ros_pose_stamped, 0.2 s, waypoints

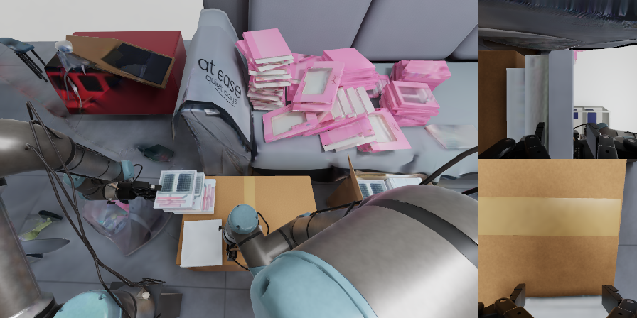R 222 19 -63, -1 17 -99, -100 -2 0, 87. L 409 309 -24, 2 -100 0, 0 0 100, 52. Camera 67 -28 778, 53 2 -85, 2 -100 -1
right_pose: {position: {x: 0.2223, y: 0.0193, z: -0.0633}, orientation: {x: -0.711, y: 0.698, z: 0.062, w: 0.058}}
right_gripper: {position: 0.0872}
left_pose: {position: {x: 0.4086, y: 0.3095, z: -0.0237}, orientation: {x: 0.708, y: 0.009, z: 0.007, w: 0.706}}
left_gripper: {position: 0.0516}

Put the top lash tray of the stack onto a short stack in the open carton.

right_pose: {position: {x: 0.2217, y: 0.0197, z: -0.0630}, orientation: {x: -0.712, y: 0.697, z: 0.062, w: 0.058}}
left_pose: {position: {x: 0.4104, y: 0.3104, z: -0.0254}, orientation: {x: 0.708, y: 0.009, z: 0.007, w: 0.706}}
left_gripper: {position: 0.0525}
